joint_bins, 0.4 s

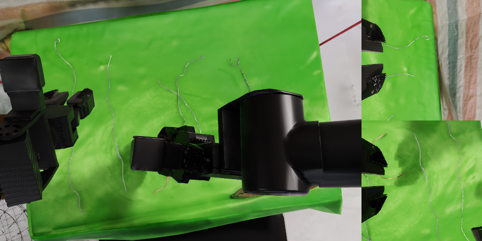R joints -83 -31 111 -111 -82 41 -13, 340 31 61, 11 44 -89, 97 -25 0, 19. L joints -24 35 -22 -109 103 66 72, 467 186 120, 48 -5 -88, -9 -100 0, 19. Camera 354 -13 773, 6 0 -100, -14 -99 -1

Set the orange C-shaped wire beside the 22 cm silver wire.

133 137 128 137 128 128 125 62 123 136 124 128 131 129 121 62
